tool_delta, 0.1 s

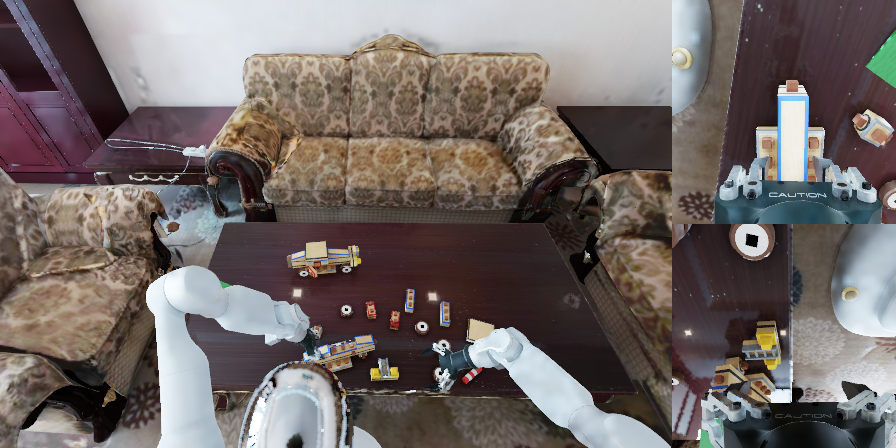R 243 1111 430, -71 71 3, -5 0 -100, 100. L -78 1178 532, 36 93 8, -20 -1 98, 49. Camera 1262, -2 71 70, 100 3 0

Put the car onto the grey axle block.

R500500500500500500501 L499502510500499500501
